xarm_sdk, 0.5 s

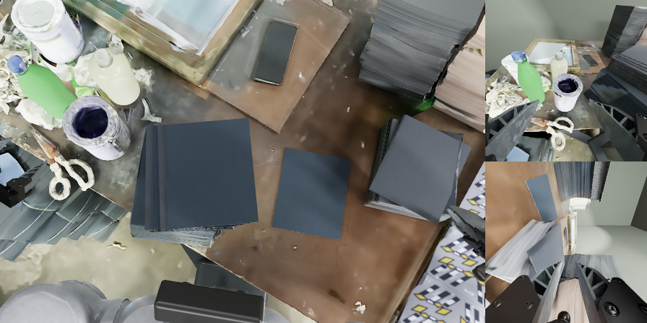R 284 -421 147, 60 77 -20, 12 16 98, 20. L 245 395 242, 74 -33 -59, -38 -92 3, 83. Camera 109 -26 1010, 24 4 -97, 16 -99 0
right.set_servo_cartesian([284.2, -420.8, 147.2, 101.7, 0.1, 142.3])
right.set_gripper_position(210)
left.set_servo_cartesian([245.2, 395.0, 241.8, 176.8, -53.6, -19.9])
left.set_gripper_position(850)

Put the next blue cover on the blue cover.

right.set_servo_cartesian([283.8, -417.9, 150.8, 100.9, 0.2, 142.7])
right.set_gripper_position(219)
